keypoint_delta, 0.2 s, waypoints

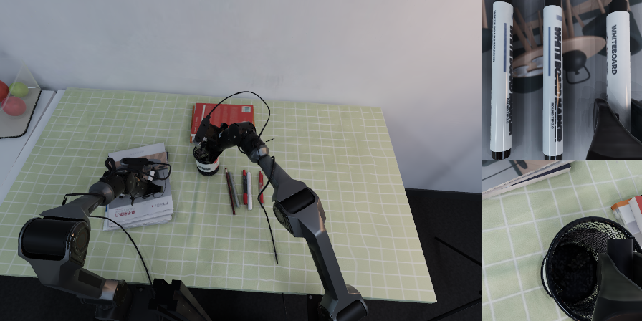R -100 791 578, -50 79 35, 33 -20 92, 17. L -300 862 452, 4 92 39, 100 -1 -8, 15. Camera 910, 1 83 55, 100 -2 0

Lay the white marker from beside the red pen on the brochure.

R498505498506499510494507479 L496505503484499505513498502
